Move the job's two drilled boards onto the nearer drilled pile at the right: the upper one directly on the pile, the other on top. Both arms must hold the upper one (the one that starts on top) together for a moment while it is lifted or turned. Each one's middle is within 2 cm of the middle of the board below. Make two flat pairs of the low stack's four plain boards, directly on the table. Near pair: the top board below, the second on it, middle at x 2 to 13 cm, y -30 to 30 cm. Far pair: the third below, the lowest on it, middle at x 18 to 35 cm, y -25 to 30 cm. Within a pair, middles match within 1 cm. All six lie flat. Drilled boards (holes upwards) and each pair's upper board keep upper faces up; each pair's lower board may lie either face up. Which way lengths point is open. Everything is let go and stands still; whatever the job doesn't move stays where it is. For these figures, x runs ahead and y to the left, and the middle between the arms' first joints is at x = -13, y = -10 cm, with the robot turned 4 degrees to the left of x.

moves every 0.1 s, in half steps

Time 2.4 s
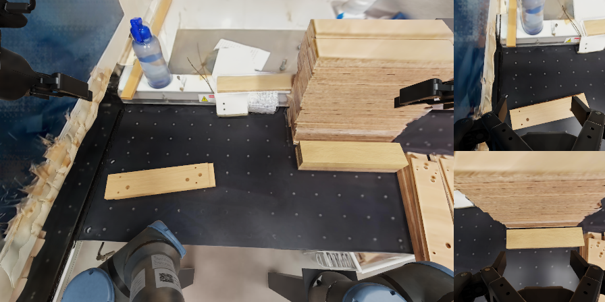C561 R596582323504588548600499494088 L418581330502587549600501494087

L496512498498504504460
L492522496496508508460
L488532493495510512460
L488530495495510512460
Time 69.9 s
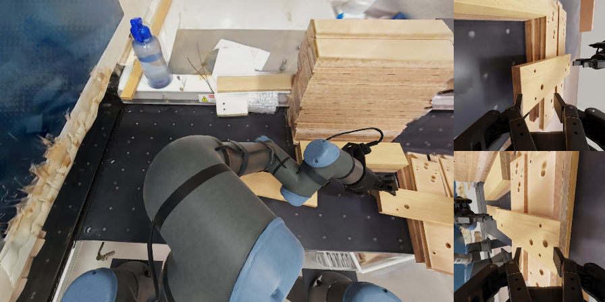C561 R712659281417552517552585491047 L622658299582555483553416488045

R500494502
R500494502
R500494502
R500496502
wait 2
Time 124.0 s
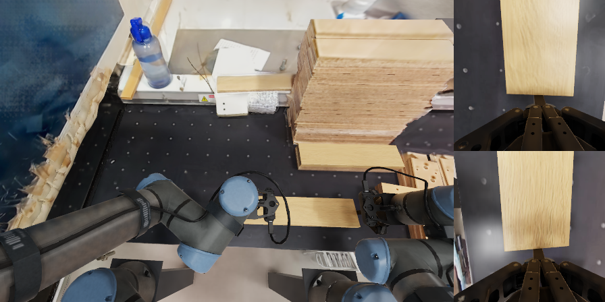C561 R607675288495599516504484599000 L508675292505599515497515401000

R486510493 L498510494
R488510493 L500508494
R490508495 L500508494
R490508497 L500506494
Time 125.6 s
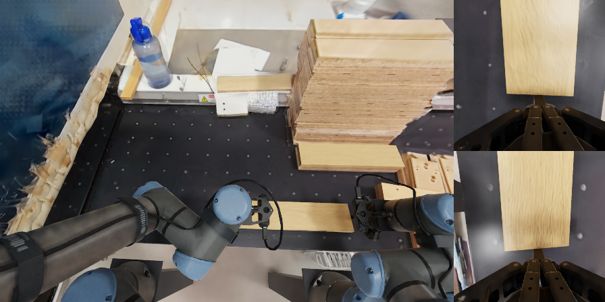C561 R604679285495599516504484599000 L506679289505599515497515401000

R492504500 L502502496
R492502500 L502502496
R494504498 L504502498
R494502498 L504502498
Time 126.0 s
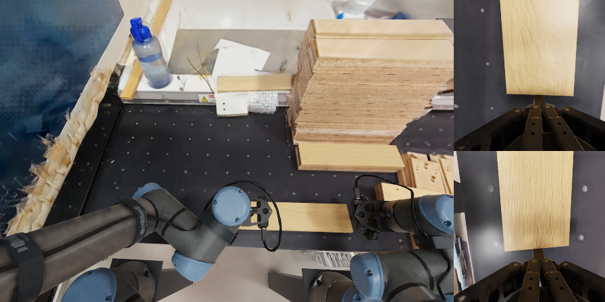C561 R603680285495599516504484599000 L505680288504599515497515401000

R496502498 L506500500
R496498500 L506500500
R496500500 L506500500
R496500500 L506498500
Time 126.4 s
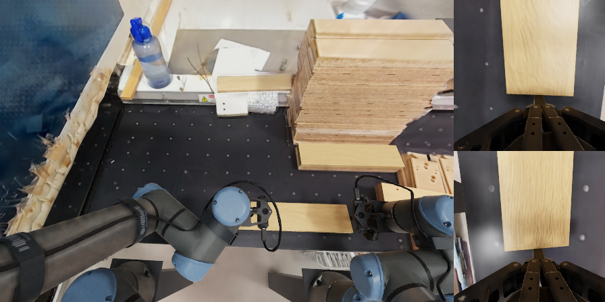C561 R603680285495599516504484599000 L505680288505599515497515401000

R496500502 L506498500
R496498502 L506498500
R496498502 L506498500
R496498500 L506498500
R496498500 L506498500
R496500500 L506498500
R496500502 L506498500
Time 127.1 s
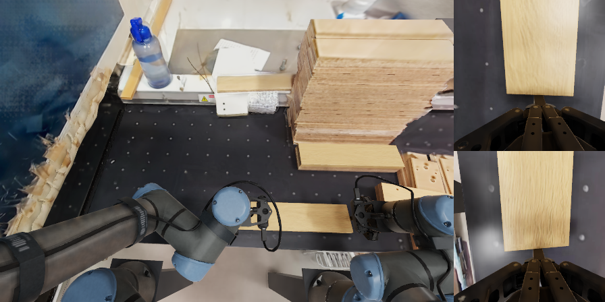C561 R603680285495599516504484599000 L505680288505599515497515401000

R496500502 L504498500
R496498502 L504498500
R496498502 L506498500
R496498502 L506498500
R496498500 L506498500
R496498500 L506498500
R494500500 L504500500
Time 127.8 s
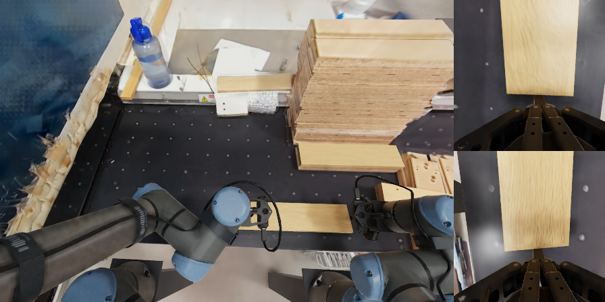C561 R603680285495599516504484599000 L505680288505599515497515401000

R494502502 L504502502
R494504502 L504504502
R496504502 L506506502
R496504500 L506506500
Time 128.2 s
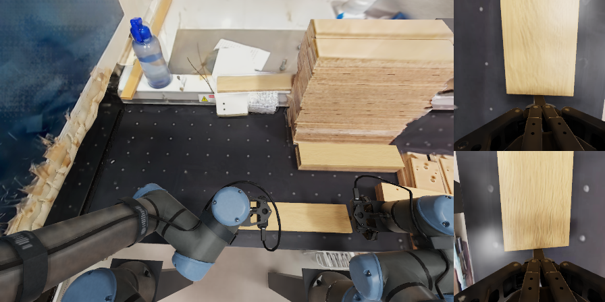C561 R603681285496599516504484599000 L505680288505599515497515401000

R496502500 L506504500
R494502500 L504502500
R494502500 L504502500
R494504500 L504504500
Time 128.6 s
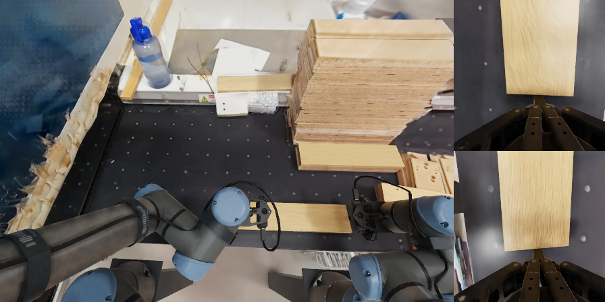C561 R603681285495599516504484599000 L505681288505599515497515401000

R496506502 L506506500
R496506502 L506506500
R496504502 L506504500
R496500500 L506500500
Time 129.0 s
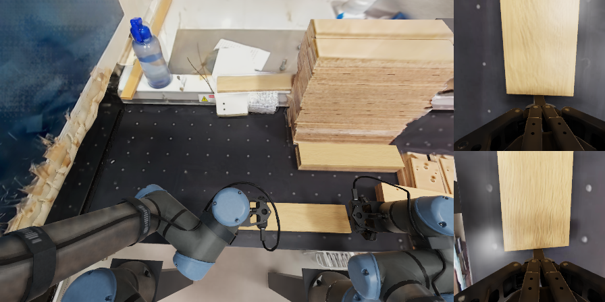C561 R603682285496599516504484599000 L505682289505599515497515401000

R496500500 L506498500
R496500500 L506498500
R496500500 L506498500
R496500500 L506498500
R496500500 L506498500
R494500500 L506498500
R496498500 L506498500
R496498500 L506498500
R496498500 L506498500
R496500502 L506498500
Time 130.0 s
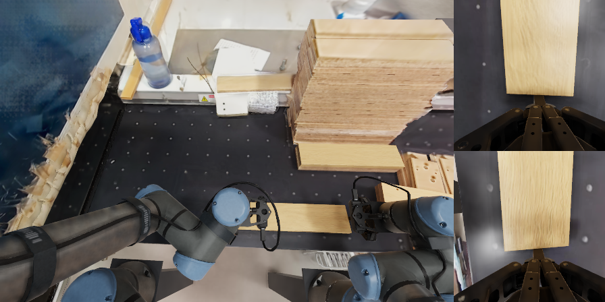C561 R603682285495599516504484599000 L505682289505599515497515401000

R496500502 L506498500
R496500502 L506498500
R494498500 L506498500
R494498500 L506498500
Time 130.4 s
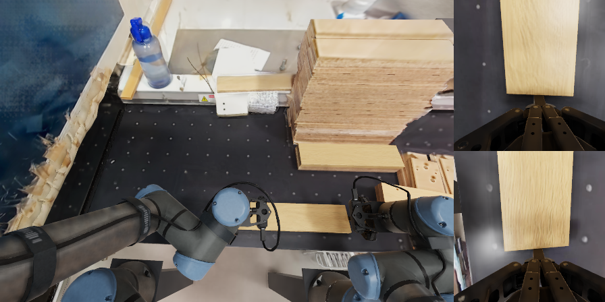C561 R603682285496599516504484599000 L505682289505599515497515401000

R496498500 L506498500
R496500500 L506498500
R496500500 L506498500
R494500502 L506498500
